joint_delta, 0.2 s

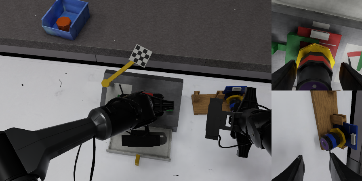R joints 12 100 -63 -16 24 -64, 429 -233 112, 58 1 -82, 82 2 58, 31. L joints -45 124 -96 32 46 104, 438 10 100, 58 2 -82, -14 99 -7, 55. Camera 18 -46 758, 57 10 -81, 18 -98 0

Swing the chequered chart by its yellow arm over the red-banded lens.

R500500500500500500499 L495492503492504501501
